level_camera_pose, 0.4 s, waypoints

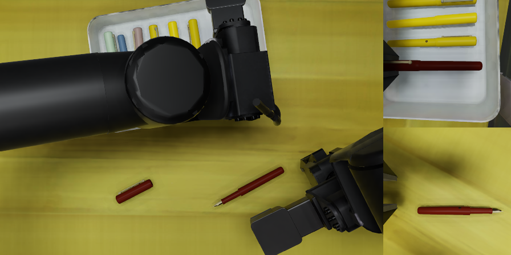R 179 654 -64, 0 100 0, -47 0 88, 31. L 44 647 71, 1 100 2, 99 -1 14, 13. Camera 698, -2 100 2, 100 2 0
R545664234500600500453500588031 L511662268501600502599499514013

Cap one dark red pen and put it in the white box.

R545664234500600499453501588032 L511668268500600502599500514000
